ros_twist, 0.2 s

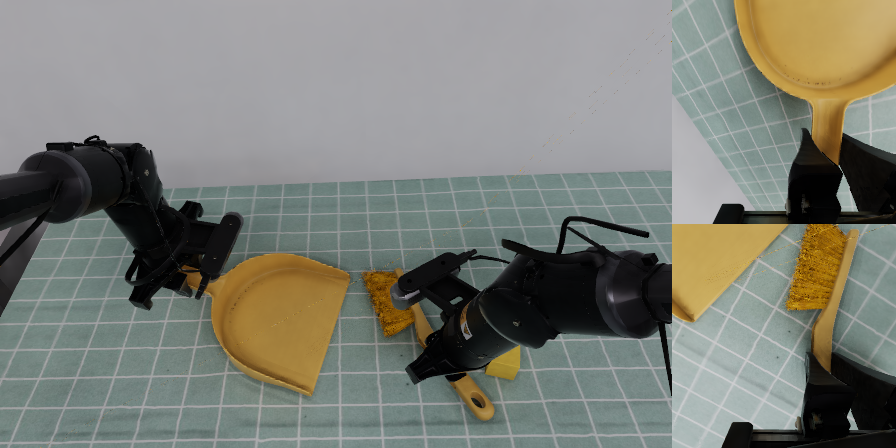R 303 -69 17, 25 14 -96, 49 -87 0, 23. L 409 259 46, 15 -4 -99, -94 31 -15, 27. Camera 21 49 567, 68 2 -73, -1 -100 -3

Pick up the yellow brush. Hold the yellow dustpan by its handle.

right_twist: {linear: {x: 0.000, y: 0.001, z: 0.065}, angular: {x: -0.02, y: 0.00, z: -0.06}}
right_gripper: {position: 0.000}
left_twist: {linear: {x: -0.016, y: -0.037, z: 0.033}, angular: {x: 0.00, y: 0.00, z: 0.00}}
left_gripper: {position: 0.000}
